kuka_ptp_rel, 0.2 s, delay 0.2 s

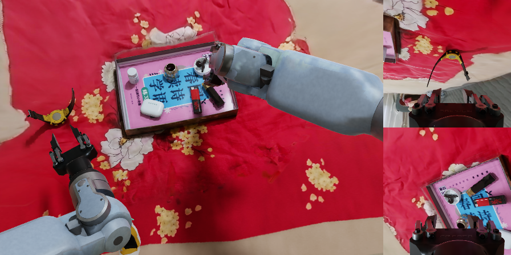R joints 55 76 -104 75 -93 35 8, 707 -38 139, 54 14 -83, -81 36 -47, 59. L joints 131 34 -77 -123 69 26 76, 560 320 158, 82 37 -43, -41 91 0, 41. Camera 184 75 1030, 37 -5 -93, -13 -99 0

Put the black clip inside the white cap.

END
